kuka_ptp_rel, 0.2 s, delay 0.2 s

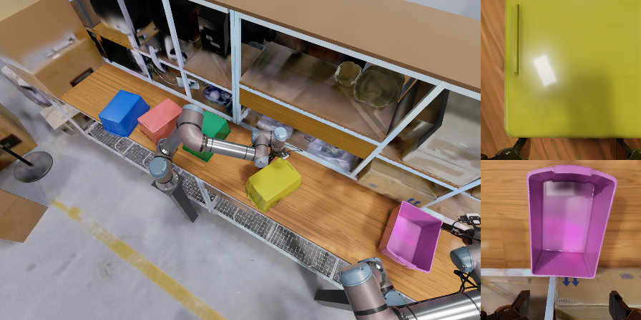R joints 45 -126 111 -95 -71 -42, 376 -766 405, 45 1 -89, 0 100 1, 87. L joints 28 -55 75 -109 -90 -128, 448 133 124, 0 0 -100, -91 41 0, 88. Camera -303 -58 1479, 41 25 -88, 51 -86 0

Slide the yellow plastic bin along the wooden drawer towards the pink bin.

R: GRIP(87.6)
L: PTP_REL {A1 0.22, A2 -0.69, A3 -0.76, A4 1.41, A5 0.00, A6 0.22}
